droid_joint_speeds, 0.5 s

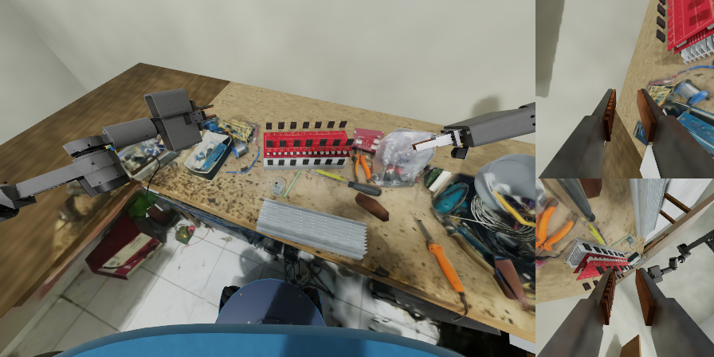R joints 24 34 -55 -34 -92 -39, 517 -373 220, 5 83 -55, -69 43 58, 18. L joints -9 40 -101 -34 19 14, 647 180 226, 77 -57 -29, -45 -15 -88, 20. Base. Head 0 56. Camera 187 -2 554, 56 2 -83, 2 -100 -1

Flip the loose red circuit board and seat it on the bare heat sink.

[-0.49, 0.30, 0.46, 0.51, 0.40, 0.56, 0.74, 0.38, 0.44, 0.94, 1.20, -1.31, -0.05, 0.70, 0.000, 0.000, 0.000, 0.00, 0.00]
